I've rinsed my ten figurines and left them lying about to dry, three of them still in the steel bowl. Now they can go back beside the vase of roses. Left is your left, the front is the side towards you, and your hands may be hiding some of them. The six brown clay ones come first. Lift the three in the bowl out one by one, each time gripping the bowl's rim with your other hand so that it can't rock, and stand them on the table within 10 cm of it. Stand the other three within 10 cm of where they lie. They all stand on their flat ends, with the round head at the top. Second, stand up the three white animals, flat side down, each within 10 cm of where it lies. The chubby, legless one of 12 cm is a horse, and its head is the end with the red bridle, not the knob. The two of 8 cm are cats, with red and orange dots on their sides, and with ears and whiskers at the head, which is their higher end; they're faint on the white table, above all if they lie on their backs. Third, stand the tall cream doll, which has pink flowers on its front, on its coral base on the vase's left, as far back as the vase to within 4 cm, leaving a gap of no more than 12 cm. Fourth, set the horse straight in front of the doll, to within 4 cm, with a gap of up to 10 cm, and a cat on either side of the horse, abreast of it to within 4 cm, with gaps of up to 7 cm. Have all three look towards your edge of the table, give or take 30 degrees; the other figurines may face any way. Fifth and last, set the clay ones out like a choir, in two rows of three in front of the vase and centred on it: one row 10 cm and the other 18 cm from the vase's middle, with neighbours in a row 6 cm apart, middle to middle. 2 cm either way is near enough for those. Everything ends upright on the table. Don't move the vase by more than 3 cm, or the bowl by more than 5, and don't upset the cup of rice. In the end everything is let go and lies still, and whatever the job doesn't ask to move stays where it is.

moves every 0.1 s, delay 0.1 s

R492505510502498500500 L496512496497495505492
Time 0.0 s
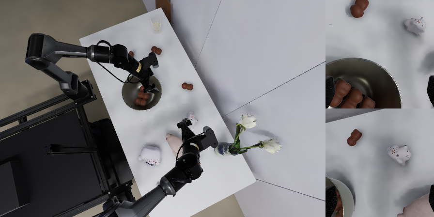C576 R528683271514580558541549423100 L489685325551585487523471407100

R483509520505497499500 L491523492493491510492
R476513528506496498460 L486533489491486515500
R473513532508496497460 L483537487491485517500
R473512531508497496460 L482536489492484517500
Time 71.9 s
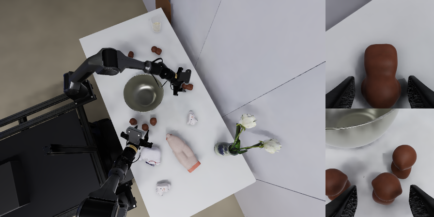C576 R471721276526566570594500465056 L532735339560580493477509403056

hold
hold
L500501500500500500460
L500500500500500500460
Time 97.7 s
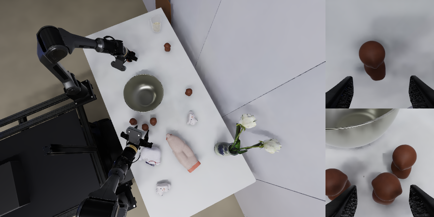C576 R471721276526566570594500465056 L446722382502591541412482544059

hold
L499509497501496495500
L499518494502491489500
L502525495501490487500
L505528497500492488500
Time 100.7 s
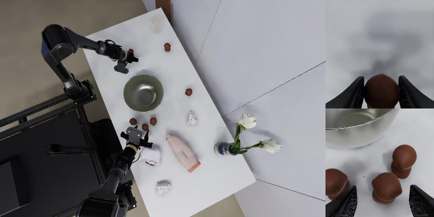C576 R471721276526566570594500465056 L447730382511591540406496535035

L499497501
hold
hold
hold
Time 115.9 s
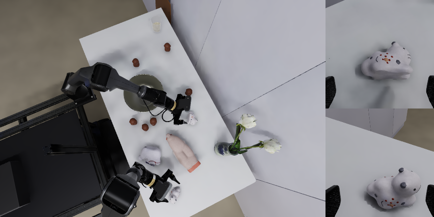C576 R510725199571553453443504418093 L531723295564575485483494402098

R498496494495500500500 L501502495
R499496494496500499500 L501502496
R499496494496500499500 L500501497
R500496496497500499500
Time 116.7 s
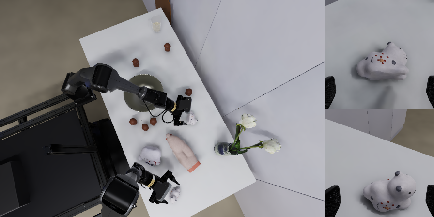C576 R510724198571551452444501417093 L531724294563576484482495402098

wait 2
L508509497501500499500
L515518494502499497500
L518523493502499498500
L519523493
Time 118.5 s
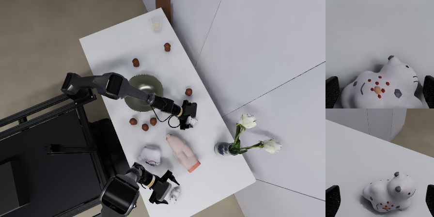C576 R510724198571551452444501417093 L540735291565575486483497402083

L500500500500500500460
L500500500500500500460
L500500500500500500460
L500500500500500500460
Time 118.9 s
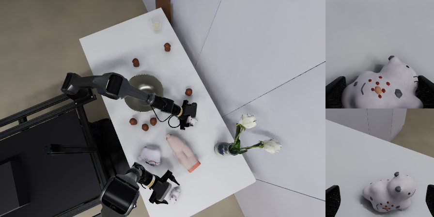C576 R510724198571551452444501417093 L540735291565575486483497402074

L500485501
L500470501
L500472501
L501476501
L502483500
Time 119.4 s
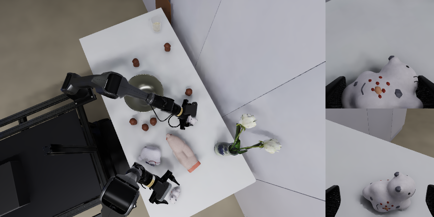C576 R510724198571551452444501417093 L540732291564576486482497402074

L501488500
L501489500
L501489500
L501490500
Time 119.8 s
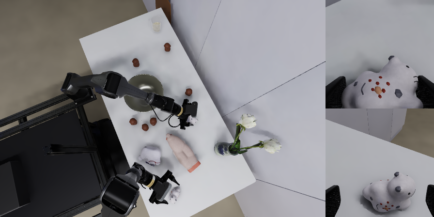C576 R510724198571551452444501417093 L540731291564575486482497402074

L502492500
L501496500
hold
hold
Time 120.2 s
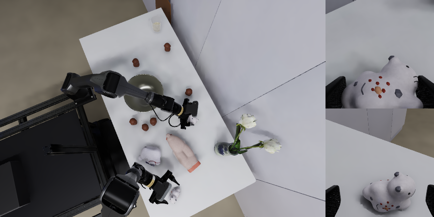C576 R510724198571551452444501417093 L540728291565575486482497402074

hold
hold
R506496510503494497471 L493492511501501494490
R512492520507489495471 L487483521502501488490
R512492521507489494482 L489482522502501487490
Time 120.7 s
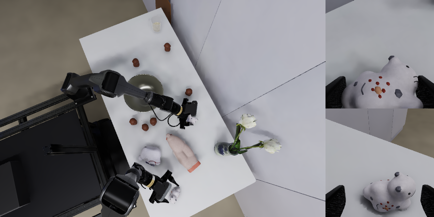C576 R510723199572551454445501416074 L538727292566574486482498402074

R514489528509486493500 L486478523501503485490
R514487533511484492500 L481477522501505485490
R511489526509488494500 L484483516500504488490
R510487530510486493500 L482482512499506488490
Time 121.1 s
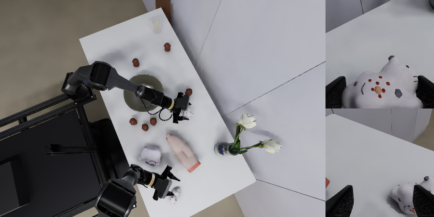C576 R514720207581550470459512410064 L532720298576564485478503403074

R510485534512484493500 L477481510499508487490
R509482541515482492500 L471478508499511486490
R507481544515481492500 L469476505498513485490
R504480545516480493500 L469474503498514485490
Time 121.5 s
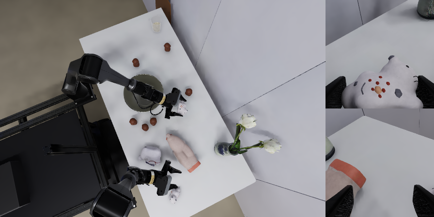C576 R516717217588547490476525406064 L524713301581553477470505405074

R502480545516480494500 L468473500499516485490
R499479545516480495500 L471475497499516486490
R497479545516481495500 L473477496499516488490
R494480544516481496500 L475481495499514490490
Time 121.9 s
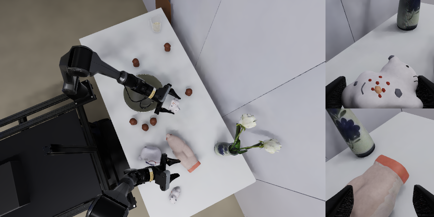C576 R516711230589542516498540408064 L515704301584540463455511411074

R491480543516481497500 L476484495499513491490
R489479543517480499500 L478488495498511493490
R488479542517480499500 L480490495498510494490
R486481541516480501500 L482492496499509495490
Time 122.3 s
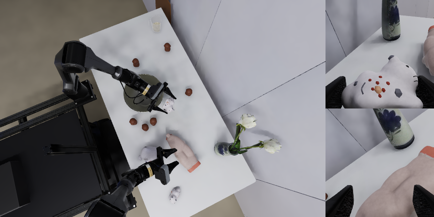C576 R513706244584535541517555418064 L508699300581532451445515418074

R485483540515480503500 L483493496499508495490
R486484540515480505500 L484494497499507496490
R486486540515480507500 L485494497499507496490
R487485541515479507500 L487495497499506497490
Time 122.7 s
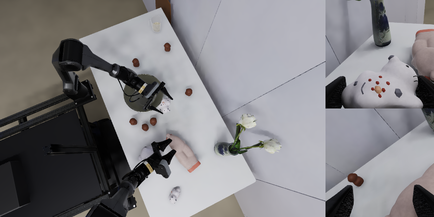C576 R509702255572529563531568434064 L503695299579527445439517422074

R488484540514479507500 L488496497499505497490
R488483539512478507500 L489498497499505498490
R487484537511478507500 L489499498499505498490
R486485534509477507500 L490499499499504498490
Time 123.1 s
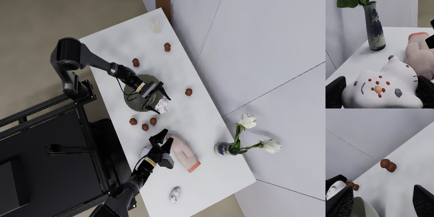C576 R505696268553522582539580454064 L500694298577524440436519425074

R487487529507479506500 L490499499499504499490
R491491520504484505500 L492499499499503499490
R492494516502486504500 L494500499
R493495513501486504500 L496501500
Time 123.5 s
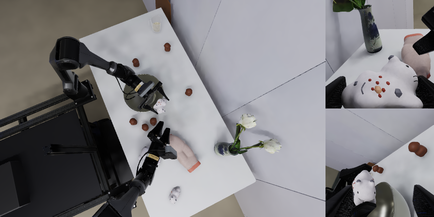C576 R500691276533516593542586470064 L498693298575523438434520428074

R494495512500486503500 L497502500
R496497509500490502500 L497502500
R497499507498490502500 L497502500
R498499506498489502500 L497502500
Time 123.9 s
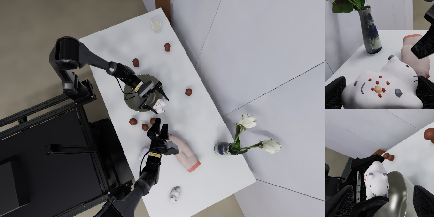C576 R497689280520515597543587478064 L498692297575523438434520428074

R497499506497487503500 L498502500
R497500505497489502500 L499502500
R497502502494486502500
R497504500492483502500
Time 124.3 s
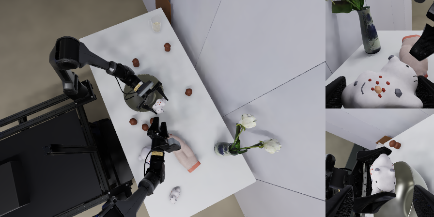C576 R495688282505517598543588483064 L497692297574522437433519428074

R500504499493487501500
R501505499495493501500
R503503499
R505501500
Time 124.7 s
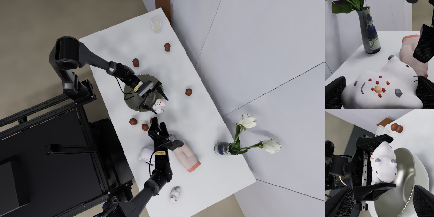C576 R493689281492523597544588483064 L497692297574522437433519428074

R506500500
R506500500
R505500500
R503500500
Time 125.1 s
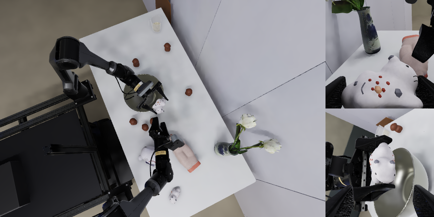C576 R494689281492523597544588483064 L497692297574522437433519428074

hold
hold
hold
R500503512501501501500
R500506524502502503500
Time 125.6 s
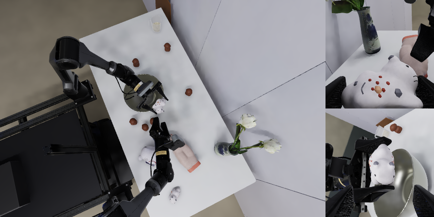C576 R495689282492523597544588483064 L497692297574522437433519428074

R500506530502502502500
R499506531
R499504526
R499504522
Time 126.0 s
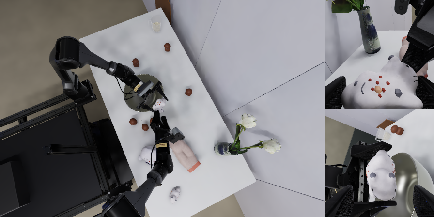C576 R495691290493521597541590484064 L497693297574522437433519428074

R498503516
R498502512
R498501507500501500486
R499500504500501500486
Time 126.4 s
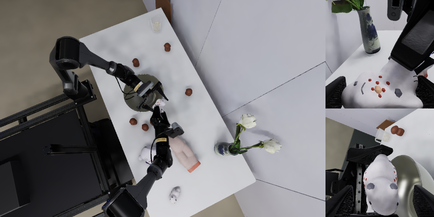C576 R495692295493521597540590483061 L497693297574522437433519428074

R499500502500500499492
R499500502
R499500502
R498500502
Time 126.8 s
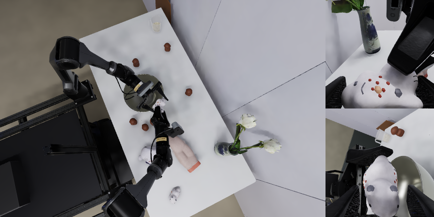C576 R495692295494521598540590483050 L497693297574522437433519428074

R498501502500500499460
R499500501500500499460
R500500500500500500463
R500500500500500500465
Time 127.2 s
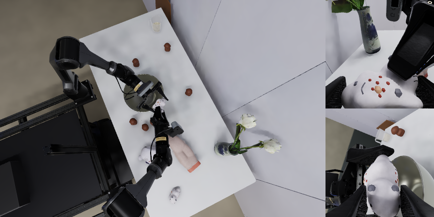C576 R495692296493521598541590483035 L497693298574522437433520428074

R500500500500500500465
R500500500500500500465
L500500500500500500522
L500500500500500500522
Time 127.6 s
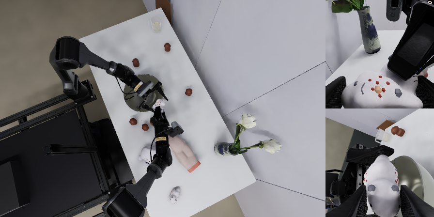C576 R495692296493521598541590483035 L497693298574522437433520428076

L500500500500500500518
hold
hold
hold
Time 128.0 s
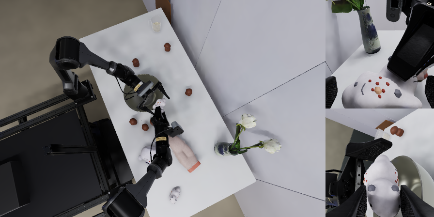C576 R495693296494522597541590483035 L497693298574522437433520428095

hold
L491497509
L481494517
R504508503494502497490 L474491521
R508516505487504494490 L473487520
R513522505482506491490 L476485513
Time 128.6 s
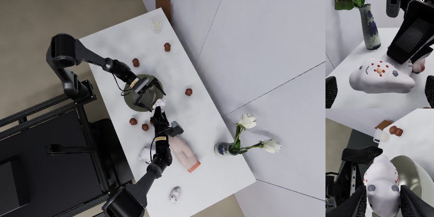C576 R495694296495524597542589480035 L491692303575523437433519428095

R517524504480507490490 L479484508500500498500
R519522501480508489490 L482483502500500497500
R520519500481509489490 L484482499499501496500
R521518497481509489490 L486483498500501496500
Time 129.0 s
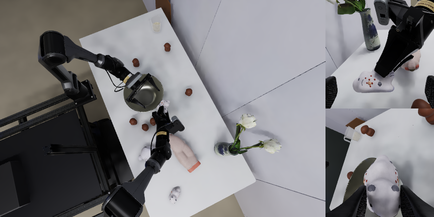C576 R499701298503543590548579461035 L485688306575522437434520428095

R522516496481510489490 L488483499500500496500
R522517494481511489490 L489485499500500497500
R521519493481511489490 L490486499501500497500
R520522491480511490490 L491487499501500497500
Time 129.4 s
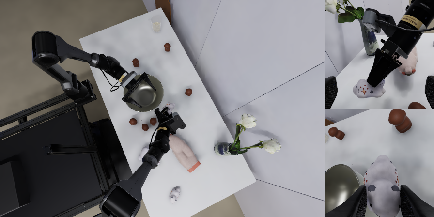C576 R506708297519561577553560440035 L481683305575519437434524429095

R520524490480511490490 L492489499501499497500
R521523490480511490490 L493490500
R521521490480511489490 L493491500501499498500
R520520491481511489490 L494491500
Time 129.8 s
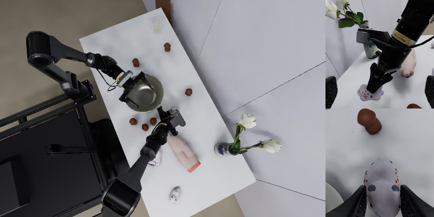C576 R511716295533573560551539423035 L479681304575517437435526429095

R520518491481511488490 L495493501501499498500
R519517490481510487490 L497496501
R518515490481510487490 L498498501
R516519490484509488490 L499497501
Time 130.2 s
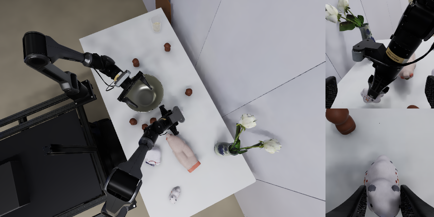C576 R516722293547579540547516413035 L477679304576516437435527429095

R513523492488508490490 L499497501
R510521494493505494490 L499497501
R507517495497504496490 L500498501
R506507497499503497519 L500500502
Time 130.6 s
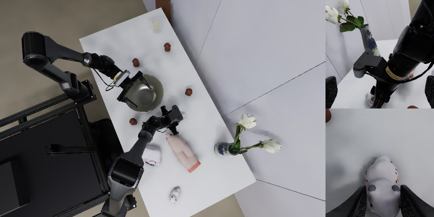C576 R518730292555579528544502410035 L477678304576516437435528429095

R505503497500502498519
R504503496499502498517
R504501496
R504500496
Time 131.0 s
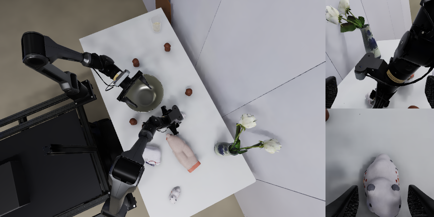C576 R518731292556578528543501410053 L477678304576516437436528429095

R504500496
R503500495
R501491495
R499483496
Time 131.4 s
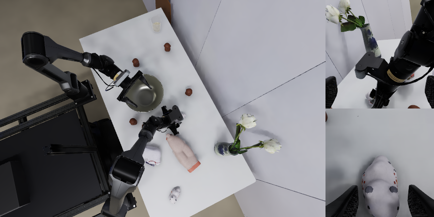C576 R519731292557578527542501409053 L477678305576516437436528429095

R498483497
R497480498
R496480499
R496481499
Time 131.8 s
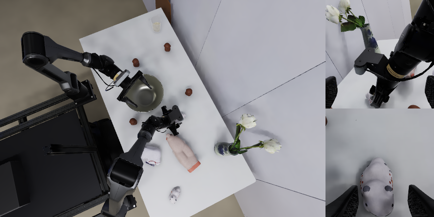C576 R519728291557578526541500409053 L477678305576516437436528429095

R496483498
R497484498
R497485498
R497486499
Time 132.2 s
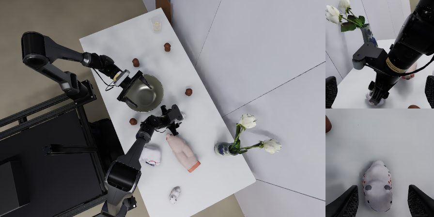C576 R518723290558578526541500409053 L477678305576516437436528429095

R497486499
R498489499
R498491500
R499493500
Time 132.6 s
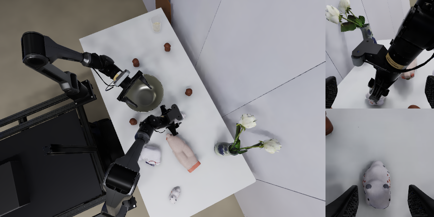C576 R518721290558578525541499409053 L477678305576516437436528429095

R499493501
R499494501
R499493501
R499494501
R500496500
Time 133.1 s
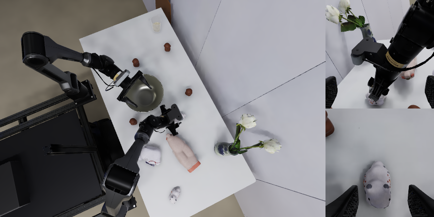C576 R517720290558578526541500409053 L477678305576516437436528429095

hold
hold
hold
hold
R495494489501500504540
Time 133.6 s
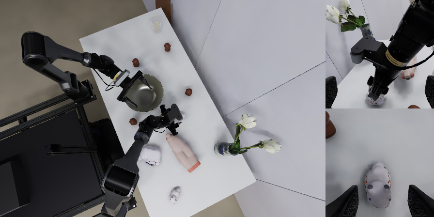C576 R517719290558577526541500409053 L477678305576516437436528429095

R489488478501500507540
R485484469502500509532
R484483467503500510514
R483485466504501510505
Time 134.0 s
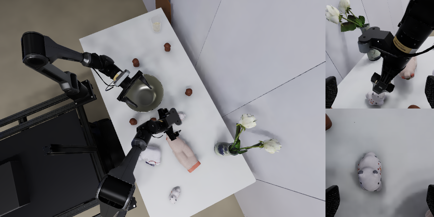C576 R513715283553581526541502409096 L477678305576516437436528429095

R482487465505501511500
R481490465505502511500
R481491465506502511500
R481494465506503511500
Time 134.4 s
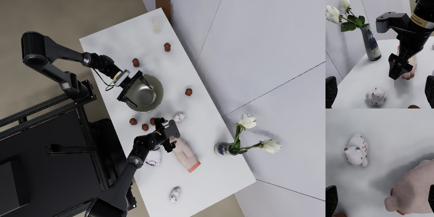C576 R507710270543586527538510408099 L477678305576516437436528429095

R481496465506504511500
R481500465506506511500
R481503466506507512500
R482507466506509513500
